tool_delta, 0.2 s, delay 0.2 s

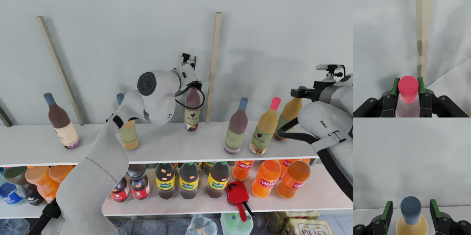R 527 445 696, -2 42 91, 100 0 2, 60. L 73 424 744, 48 43 77, 84 1 -54, 29. Camera 710, -1 64 77, 100 1 0

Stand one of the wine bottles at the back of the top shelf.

R500500500500500500499 L495516513500500500471
